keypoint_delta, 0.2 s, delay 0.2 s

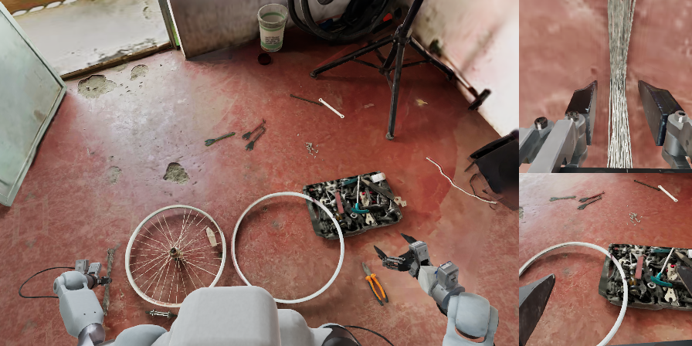R 406 964 255, -32 57 76, 92 1 39, 101. L -713 1474 198, -2 98 17, 99 0 11, 35. Camera 1488, 0 89 46, 100 0 0

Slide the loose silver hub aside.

L501469499505501500496501499
